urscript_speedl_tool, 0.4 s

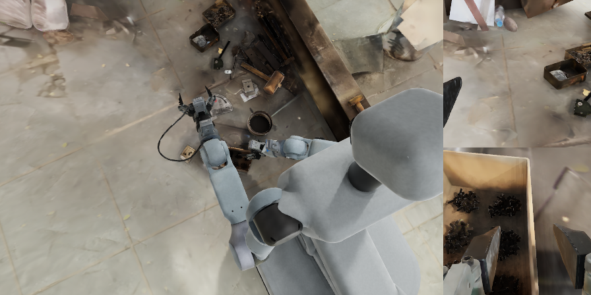R 78 1405 292, -74 66 10, 14 0 99, 44. L -125 1075 468, -31 26 91, 95 3 32, 101. Camera 1439, -1 98 21, 100 1 0

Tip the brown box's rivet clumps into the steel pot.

speedl(in_tool([0.002, 0.001, 0.000, 0.01, 0.00, 0.01]), a=5) # right
rq_move(255) # right
speedl(in_tool([0.000, 0.000, 0.000, 0.00, 0.00, 0.00]), a=5) # left
rq_move(0) # left
